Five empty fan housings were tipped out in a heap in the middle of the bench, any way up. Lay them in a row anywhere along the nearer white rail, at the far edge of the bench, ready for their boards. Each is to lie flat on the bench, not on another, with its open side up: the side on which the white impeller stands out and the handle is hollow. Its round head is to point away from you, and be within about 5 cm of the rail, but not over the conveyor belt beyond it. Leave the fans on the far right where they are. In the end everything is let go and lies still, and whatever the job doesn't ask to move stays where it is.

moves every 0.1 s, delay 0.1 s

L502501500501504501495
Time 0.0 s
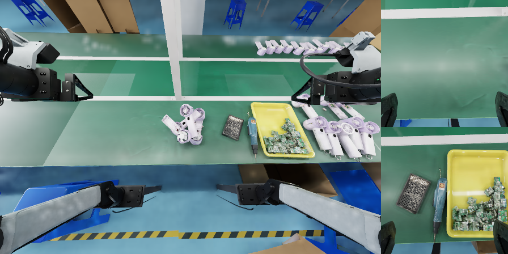C563 R591564302502587550600498499098 L410565306501588547600499499098

L505502499501507503495
L512505497502515506491
L518505495504520508491
L523504493506525510491
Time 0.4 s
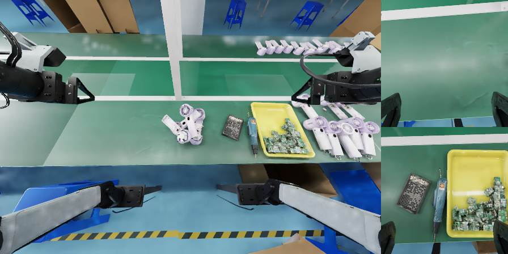C563 R591564302502587550600498499098 L412568306502589546600502492089

L525502493507526511491
L526503494508527511491
L526505495507526511491
L525506496507526511491
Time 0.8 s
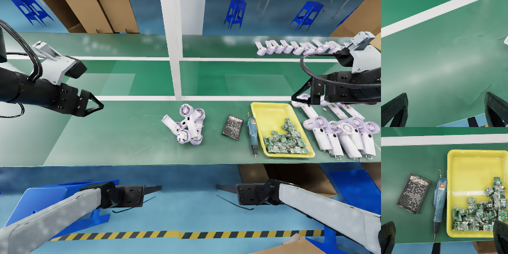C563 R591564302502587550600498499098 L420571303507587549594511467076

L525505497507526511494
L524505496507526511500
L524505496508526512500
L524505495508526512500
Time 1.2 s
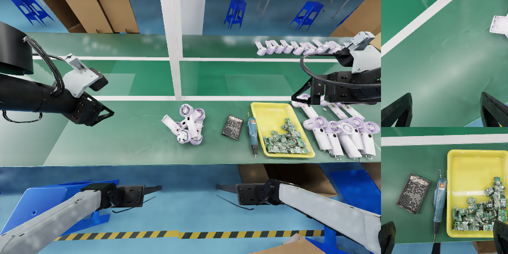C563 R591564302502587550600498499098 L429574301512586550580522444069

L524505495508525511500
L524505496507525511500
L524505496507525511500
L524505496507525511500
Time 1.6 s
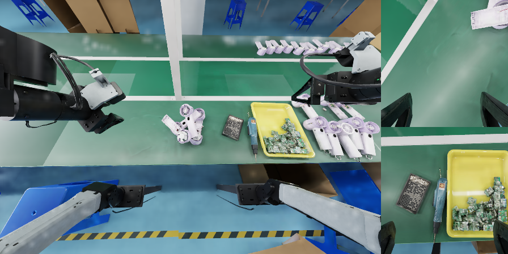C563 R591564302502587550600498499098 L438578299517585550557533425069

L524506495507525511500
L524506495508525510500
L524506495508525510500
L524506495508525510500
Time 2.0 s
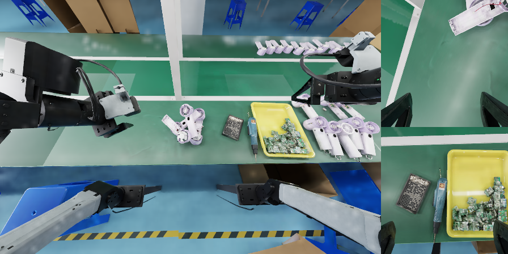C563 R591564302502587550600498499098 L446581297521585549535540415069

L524505495507526510500
L524506495507526510500
L524506495507525510500
L525509495506525510500
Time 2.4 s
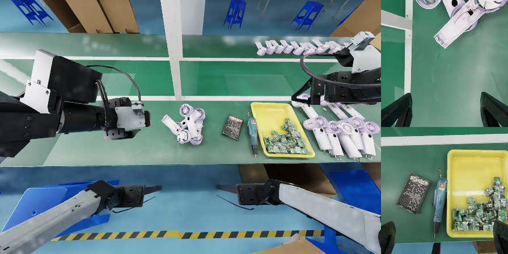C563 R591564302502587550600498499098 L454584295526584547507547412069

L525510496506525511500
L525511496506525511500
L526511495506526511500
L524510495505524510500
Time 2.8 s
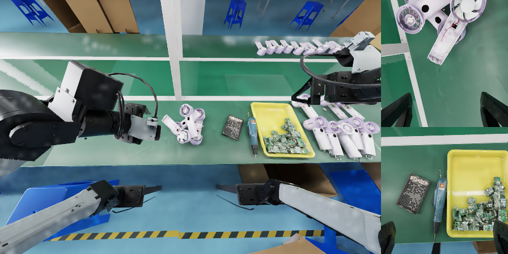C563 R591564302502587550600498499098 L462587293529585544479551416069

L521509496505522509500
L517508497504518507500
L514506497504516507500
L512505497503514506500
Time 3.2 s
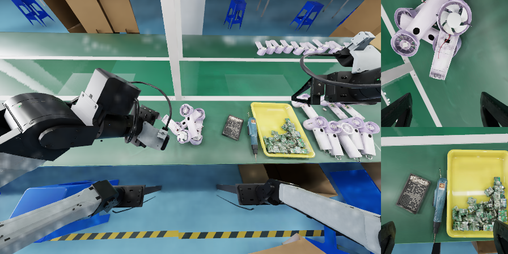C563 R591564302502587550600498499098 L469590291531585541458552425069

L510505497502513505500
L509504498502512505500
L508503498502511504500
L509503497502512504500
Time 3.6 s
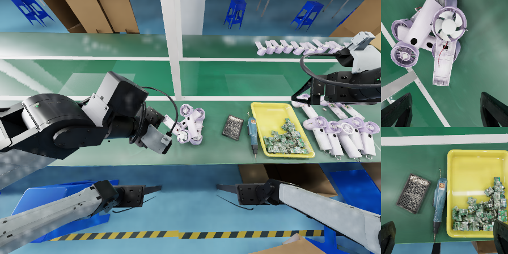C563 R591564302502587550600498499098 L472592291531587539445550433069

L509502497502512504500
L507501497501510503500
L505500497501506502500
L504498498500504500500
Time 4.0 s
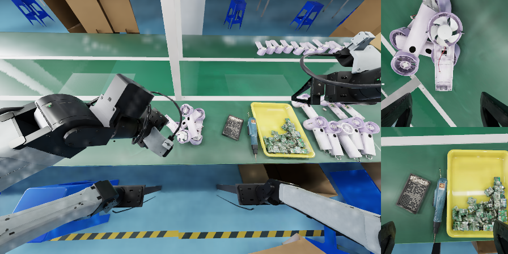C563 R591564302502587550600498499098 L473593290531587538438549439069

L503497498
L503497498
L503497498
L502497499
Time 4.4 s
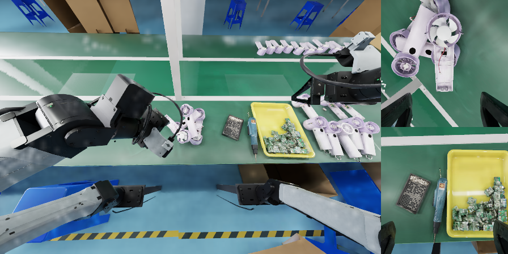C563 R591564302502587550600498499098 L473593290531587538437549440069

L502497499
L502497499
L501498499
hold
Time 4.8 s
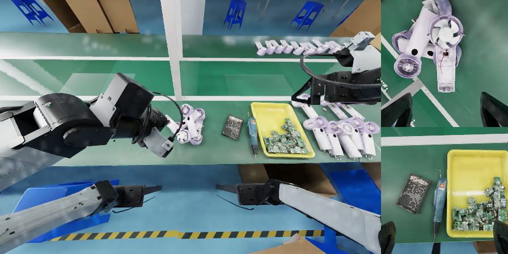C563 R591564302502587550600498499098 L474592290533587537437550441069

hold
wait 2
R498501500 L498504503
R497501500 L497507507
R492503501501500499500 L495515517501500500500
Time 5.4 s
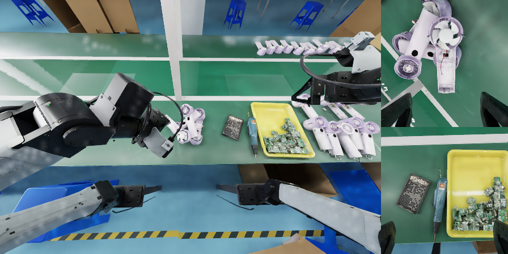C563 R591564302503587550600498499098 L474592290533587537436549441069

R487504501501500498500 L492523526502500499500
R484504501 L492531532
R486501502503501498500 L494535533502502498500
R490500502504502498500 L499528530503503497500
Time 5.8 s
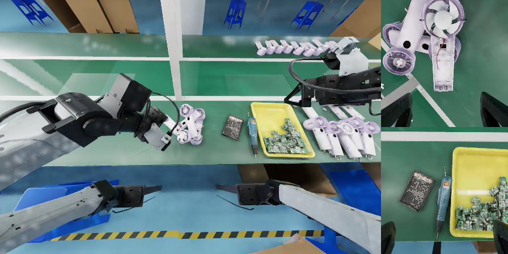C563 R586566302502588548600497502098 L471599297532588537437548439069

R490501503504502498500 L503528529504503497500
R488502503504502498500 L506530529504503497500
R490500504504502499500 L506526522504502497500
R489500504504503498500 L507526518503501498500
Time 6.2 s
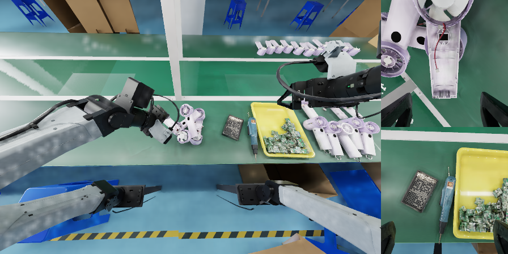C563 R581568302503587549600495503098 L471609306533587536437549440069

R488500504504503498500 L510523516503501497500
R485502503504502498500 L512526517503501498500
R485503503504503498500 L512529515
R486502504504503498500 L510525511
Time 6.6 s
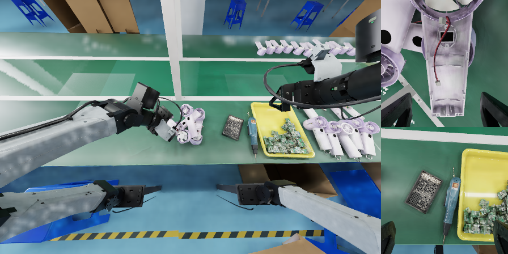C563 R576570302504587550600493505098 L474617311534586537437550441069

R485502504504503498500 L508519509
R485502505505504498500 L505512506
R485503505504504498500 L503509502
R485503505505504498500 L501507500
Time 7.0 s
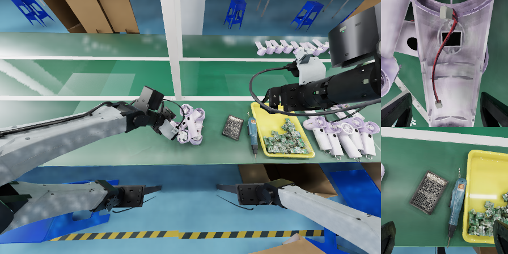C563 R569572303505586551599490506098 L476621314535585539437552442069

R486502505505504498500 L500507498
R485504505504504498500 L500508497
R485503506504504498500 L499508496
R485505507504504498500 L499507497499500500495
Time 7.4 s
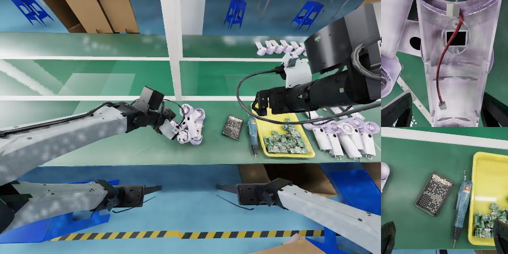C563 R563573303506585553599488507098 L476621314536585539437553442069

R485507507503504498500 L499505498499499500495
R484507507503503497500 L500502500500499500491
R484505507503503497500 L500500500500499500491
R484505506504503497500 L500500500500499500491
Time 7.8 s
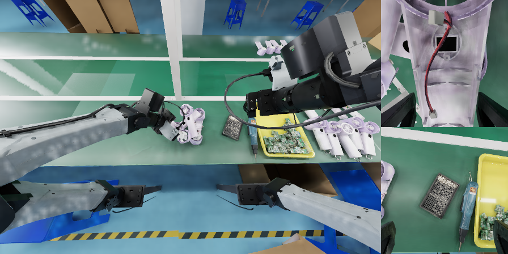C563 R558575303508584553599486507098 L476622314535585539437552442059

R484505506504504498500 L499499500500499500491
R484506506504504498500 L498490500500499500491
R484506506504503498500 L498480500500500500491
R484506506504503497500 L494469500499496500491
